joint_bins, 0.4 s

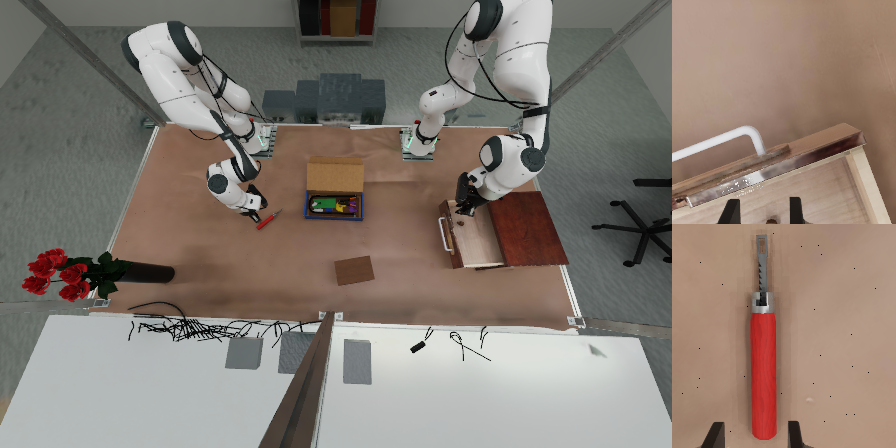R joints -11 15 26 -130 -12 144 -110, 515 -393 113, 0 0 -100, 73 69 0, 39. L joints 21 -4 -16 -131 -1 129 112, 509 565 246, 0 -3 -100, -96 28 -1, 30. Camera 854 35 1063, -31 -2 -95, -2 100 -1

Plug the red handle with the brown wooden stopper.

128 128 128 128 128 128 128 110 134 139 137 140 131 128 146 88
